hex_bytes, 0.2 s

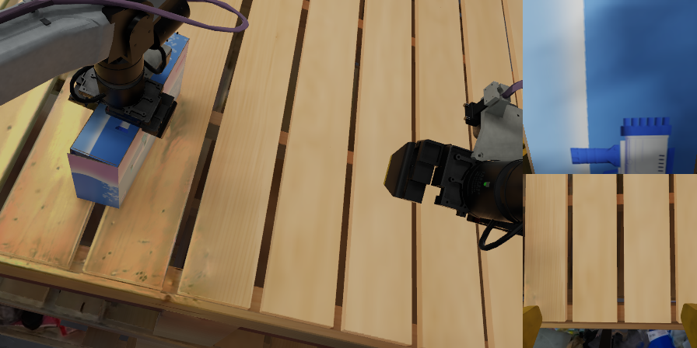R 325 409 229, 5 89 46, 99 2 -15, 94. L -48 585 378, 4 99 15, 95 0 -30, 76. Camera 709, 23 86 45, 97 -26 0

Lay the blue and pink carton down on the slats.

80080080080080080000080080080080080080038C
